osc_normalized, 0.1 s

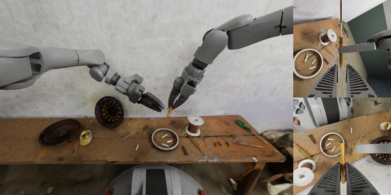R 385 -91 243, 21 30 -93, 26 90 35, 14. L 351 -29 254, -19 -84 -52, -42 -41 81, 27. Base. Camera -126 27 595, 86 2 -51, 1 -100 -2

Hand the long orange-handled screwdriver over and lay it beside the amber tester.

[0.000, 0.000, 0.000, 0.000, 0.000, 0.000, 1.00, -0.001, 0.004, -0.002, 0.000, 0.000, 0.000, 0.53, 0.000, 0.000, 0.000]
